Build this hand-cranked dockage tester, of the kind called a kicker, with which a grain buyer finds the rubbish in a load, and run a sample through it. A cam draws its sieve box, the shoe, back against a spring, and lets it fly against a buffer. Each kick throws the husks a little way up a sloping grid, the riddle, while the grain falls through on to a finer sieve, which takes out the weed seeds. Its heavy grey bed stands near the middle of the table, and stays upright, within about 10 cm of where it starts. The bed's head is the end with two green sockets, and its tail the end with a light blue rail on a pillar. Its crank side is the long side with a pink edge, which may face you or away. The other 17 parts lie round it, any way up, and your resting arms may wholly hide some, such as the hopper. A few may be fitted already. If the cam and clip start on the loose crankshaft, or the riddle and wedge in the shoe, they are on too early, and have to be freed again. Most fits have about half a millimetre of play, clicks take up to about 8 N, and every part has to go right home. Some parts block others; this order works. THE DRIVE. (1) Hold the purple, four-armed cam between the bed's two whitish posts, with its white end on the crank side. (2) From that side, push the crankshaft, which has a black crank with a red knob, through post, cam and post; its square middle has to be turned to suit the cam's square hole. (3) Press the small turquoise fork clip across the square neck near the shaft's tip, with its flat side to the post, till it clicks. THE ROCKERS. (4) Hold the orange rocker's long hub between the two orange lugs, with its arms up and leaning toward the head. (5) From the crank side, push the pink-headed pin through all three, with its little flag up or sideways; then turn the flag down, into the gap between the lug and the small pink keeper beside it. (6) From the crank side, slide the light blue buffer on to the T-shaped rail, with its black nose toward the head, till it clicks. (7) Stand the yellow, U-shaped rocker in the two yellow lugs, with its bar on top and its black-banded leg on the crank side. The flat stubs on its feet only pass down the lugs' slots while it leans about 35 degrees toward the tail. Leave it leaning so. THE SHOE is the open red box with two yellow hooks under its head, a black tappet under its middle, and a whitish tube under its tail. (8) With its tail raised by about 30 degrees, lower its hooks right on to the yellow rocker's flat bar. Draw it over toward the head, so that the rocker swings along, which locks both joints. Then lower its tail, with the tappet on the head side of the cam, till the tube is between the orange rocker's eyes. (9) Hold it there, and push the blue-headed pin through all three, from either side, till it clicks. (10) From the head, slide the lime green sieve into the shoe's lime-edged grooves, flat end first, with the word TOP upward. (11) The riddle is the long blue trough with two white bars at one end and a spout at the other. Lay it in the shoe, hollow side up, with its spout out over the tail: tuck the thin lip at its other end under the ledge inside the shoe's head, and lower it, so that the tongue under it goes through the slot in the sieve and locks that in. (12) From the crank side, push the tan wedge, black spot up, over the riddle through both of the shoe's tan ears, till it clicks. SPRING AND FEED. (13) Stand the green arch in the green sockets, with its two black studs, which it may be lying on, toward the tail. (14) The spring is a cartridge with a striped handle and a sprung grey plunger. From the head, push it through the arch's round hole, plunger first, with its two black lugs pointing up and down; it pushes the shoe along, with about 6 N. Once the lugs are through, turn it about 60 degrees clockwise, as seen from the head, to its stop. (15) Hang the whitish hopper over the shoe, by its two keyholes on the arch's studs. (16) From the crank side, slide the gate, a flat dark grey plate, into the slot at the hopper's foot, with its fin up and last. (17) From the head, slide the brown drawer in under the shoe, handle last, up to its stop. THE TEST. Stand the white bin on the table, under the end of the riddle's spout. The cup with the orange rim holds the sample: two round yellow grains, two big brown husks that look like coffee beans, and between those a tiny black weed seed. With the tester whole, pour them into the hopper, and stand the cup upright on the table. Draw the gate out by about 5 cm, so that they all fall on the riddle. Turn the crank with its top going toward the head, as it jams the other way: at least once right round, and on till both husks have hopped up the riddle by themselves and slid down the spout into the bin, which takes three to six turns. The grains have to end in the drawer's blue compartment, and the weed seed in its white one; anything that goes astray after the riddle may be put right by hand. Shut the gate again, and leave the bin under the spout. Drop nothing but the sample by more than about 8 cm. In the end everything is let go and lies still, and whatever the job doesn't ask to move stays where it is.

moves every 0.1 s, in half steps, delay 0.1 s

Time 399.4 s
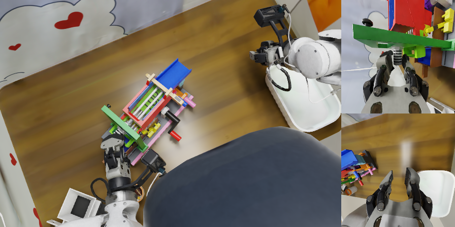C577 R559713345464584540591522536033e630606286 L463710286484529594529593476023e406653213

hold
hold
hold
hold
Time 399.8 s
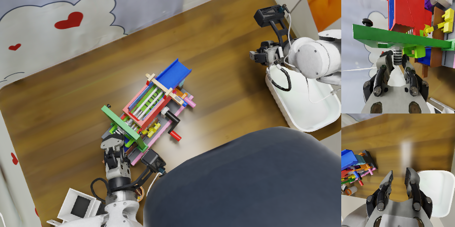C577 R559713345464584540591522536033e630606286 L463710286484529594529593476023e406653213

hold
hold
hold
hold
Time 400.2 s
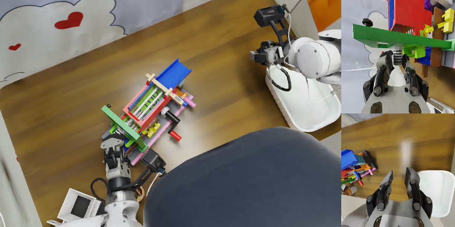C577 R559713345464584540591522536033e630606286 L463710286484529594529593476023e406653213

hold
hold
hold
hold
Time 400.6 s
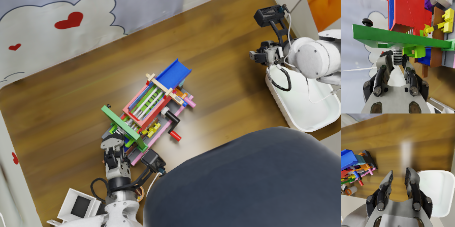C577 R559713345464584540591522536033e630606286 L463710286484529594529593476023e406653213

hold
hold
hold
hold
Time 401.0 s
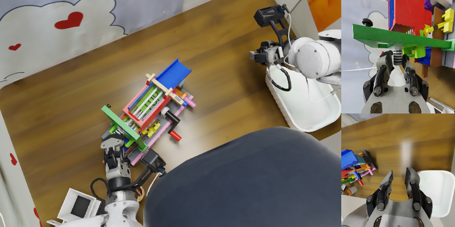C577 R559713345464584540591522536033e630606286 L463710286484529594529593476023e406653213

hold
hold
hold
hold
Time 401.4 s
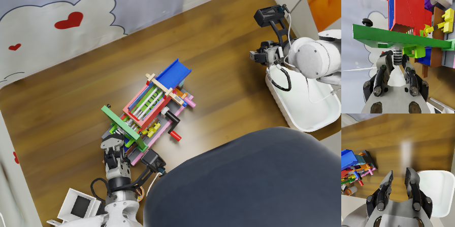C577 R559713345464584540591522536033e630606286 L463710286484529594529593476023e406653213

hold
hold
hold
hold
